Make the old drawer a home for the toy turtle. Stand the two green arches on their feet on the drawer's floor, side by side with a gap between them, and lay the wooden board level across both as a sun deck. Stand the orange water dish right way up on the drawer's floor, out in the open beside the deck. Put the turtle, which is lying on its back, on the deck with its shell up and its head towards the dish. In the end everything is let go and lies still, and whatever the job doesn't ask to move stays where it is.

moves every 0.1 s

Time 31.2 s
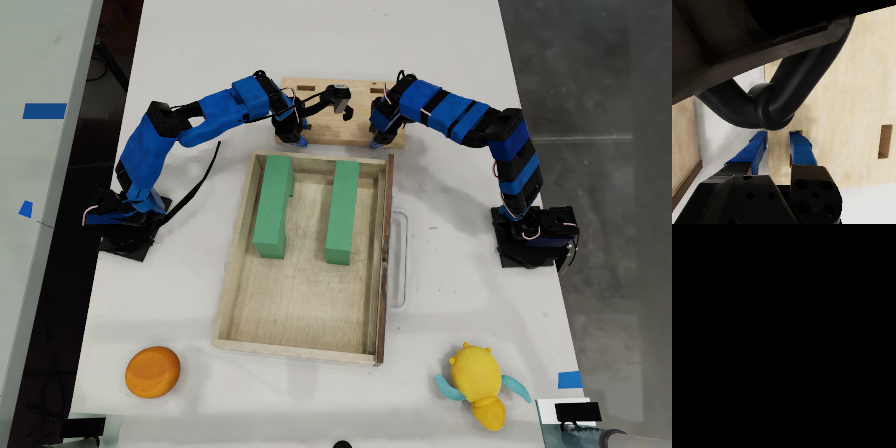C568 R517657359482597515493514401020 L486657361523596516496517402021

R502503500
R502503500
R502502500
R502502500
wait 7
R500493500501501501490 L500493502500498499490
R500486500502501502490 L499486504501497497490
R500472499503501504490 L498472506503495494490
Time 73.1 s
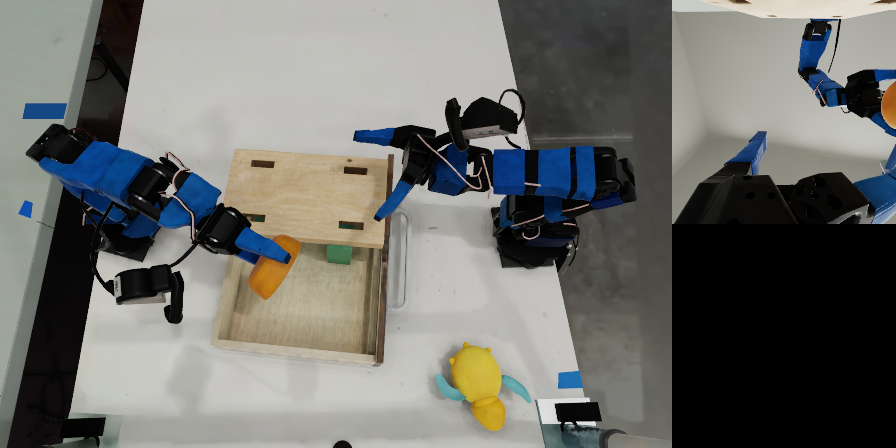C568 R505607320402490517517499599096 L486614285579549463455587521068

L521492528493486486490
L520493530494486485490
L518495531495486486490
L517495532495487485490
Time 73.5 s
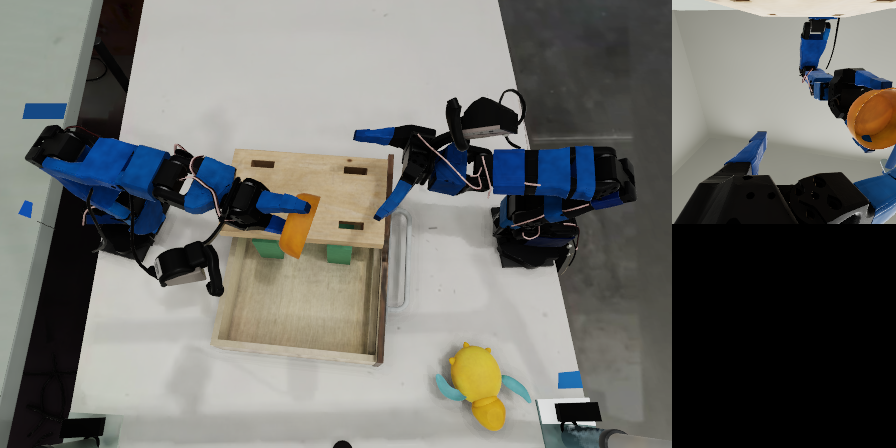C568 R505606320402489517517499599096 L493611296593527476474596507068

L514498530496488487490
L511500527497489490490
L509501522498491492490
L505500514498495495490
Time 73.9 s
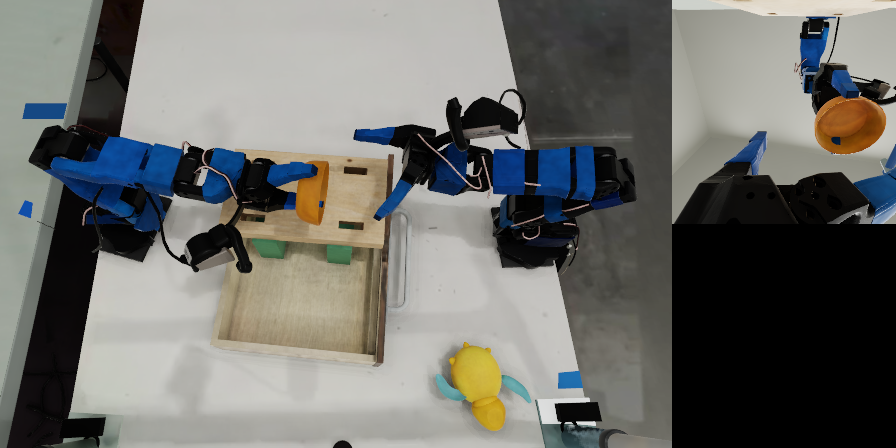C568 R505606320402489517517499599096 L497610305598512486488599502068

L504500512499495496490
L504499514499495495490
L504501515499495496490
L503500512499495497490
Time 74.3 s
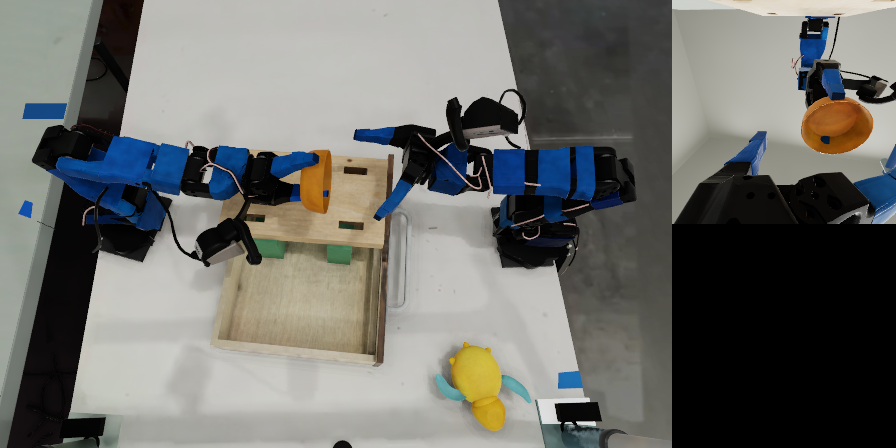C568 R505606320402489517517499599096 L499609309599506491494600500068

L503500511499496497490
L503500511499496496490
L503500512499496496490
L502500511499496497490
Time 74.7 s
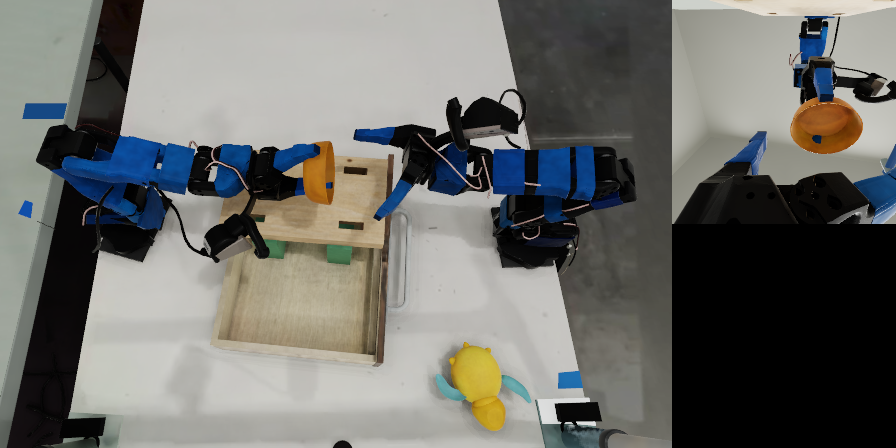C568 R505606320402489517517499599096 L500609311600501494499600500068

L501500508499497499490
L501500505
L501500504
L500500505
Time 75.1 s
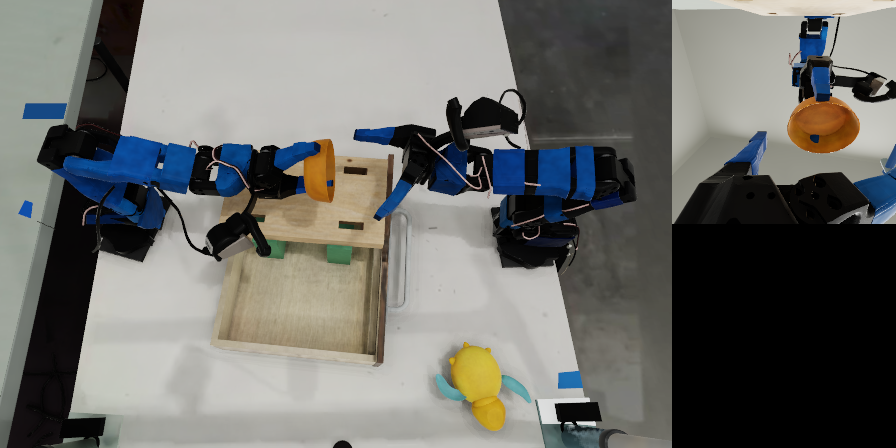C568 R505606320402489517517499599096 L500609312600500495500600500068

L500501505
L500499504
L500500502
L500500502
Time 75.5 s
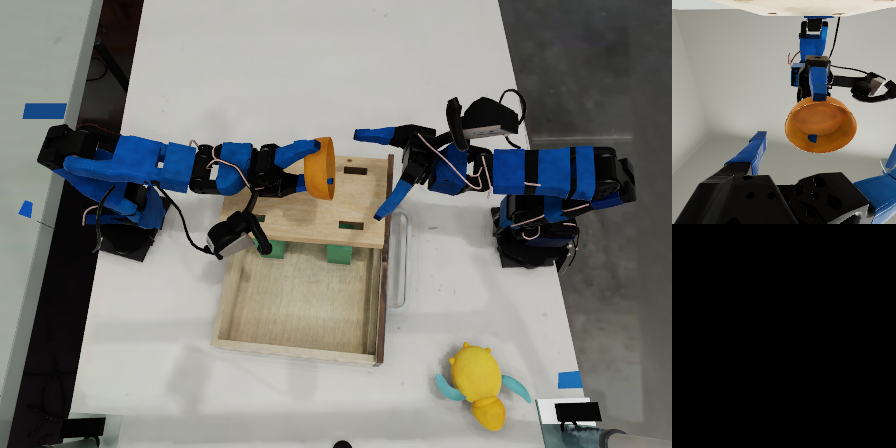C568 R505606320402489517517499599096 L500609313600500497500600500068

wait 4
R488498500501499500500
R478496501
R484495500
R487495498
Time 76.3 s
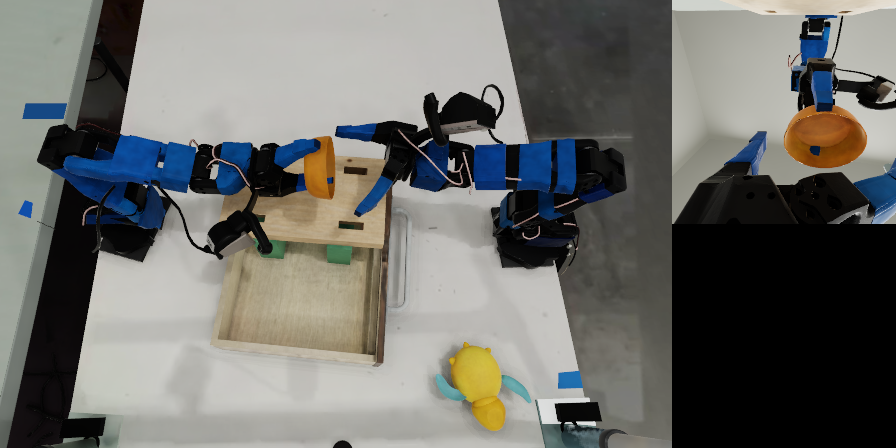C568 R498606321402490517517499599096 L500609313600500497500600500068

R486495498501499501500
R487496499
R490497499
R492498499501499500500
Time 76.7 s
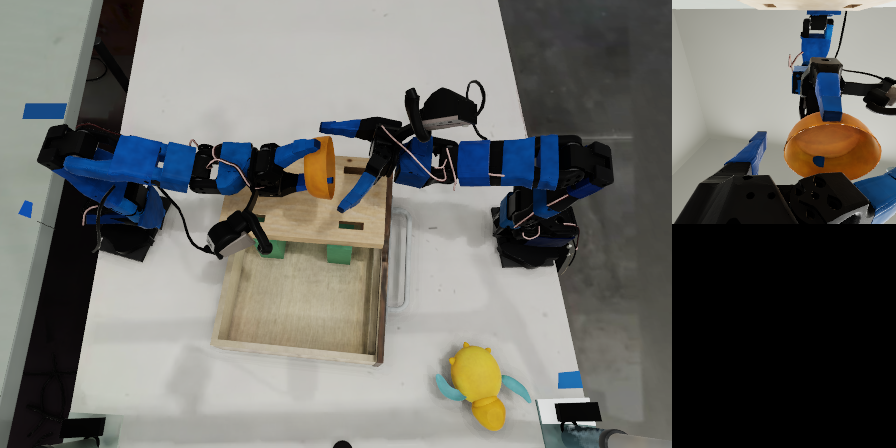C568 R494605322402489517517499598096 L500609313600500497500600500068

R495497495501498500478
R498498492501497500478
R499500490500496500462
R499501491500497499473
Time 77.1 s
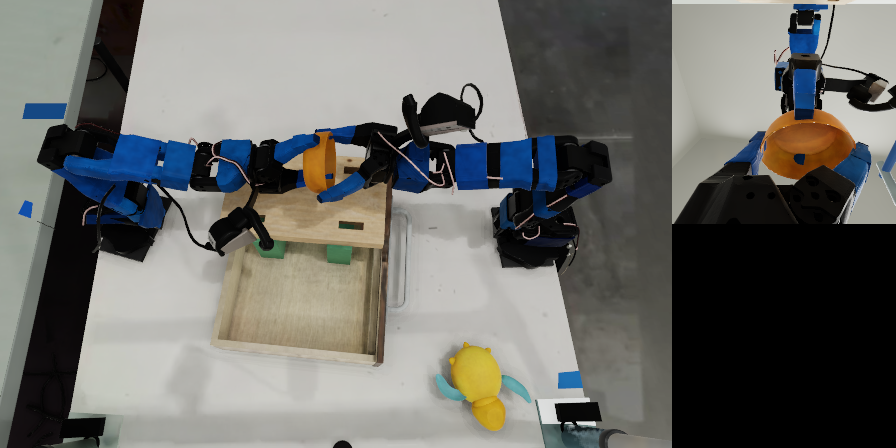C568 R493604318401488512513499599071 L500609315600499498501600499068

R499501496500499499481 L500501498
R499501497500499499481
R500501498500499499481
hold
R499501498
hold
L500502499500500500519
L500504499500500500519
